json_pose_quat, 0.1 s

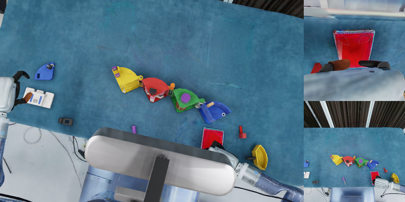R 281 -231 51, 43 4 -90, -6 100 2, 17, tips 4 103 106, -8 120 133, -13 79 74, -29 85 66, -47 88 59. L 332 440 226, 46 -38 -80, 88 23 40, 45, tips -1 97 120, 14 138 136, 23 76 92, 36 81 76, 55 87 71. Camera 216 -5 1103, 18 4 -98, 23 -97 0
{"right": {"position": [0.281, -0.231, 0.051], "rotation": [0.224, -0.024, 0.974, 0.017], "gripper": 0.017, "thumb": [0.004, 0.103, 0.106], "index": [-0.008, 0.120, 0.133], "middle": [-0.013, 0.079, 0.074], "ring": [-0.029, 0.085, 0.066], "little": [-0.047, 0.088, 0.059]}, "left": {"position": [0.332, 0.440, 0.226], "rotation": [0.316, 0.618, 0.719, 0.008], "gripper": 0.045, "thumb": [-0.001, 0.097, 0.120], "index": [0.014, 0.138, 0.136], "middle": [0.023, 0.076, 0.092], "ring": [0.036, 0.081, 0.076], "little": [0.055, 0.087, 0.071]}}

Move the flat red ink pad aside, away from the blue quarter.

{"right": {"position": [0.285, -0.234, 0.050], "rotation": [0.260, -0.037, 0.965, 0.006], "gripper": 0.024, "index": [-0.008, 0.119, 0.132]}, "left": {"rotation": [0.315, 0.618, 0.720, 0.008], "gripper": 0.052, "index": [0.014, 0.137, 0.136], "middle": [0.023, 0.076, 0.091]}}
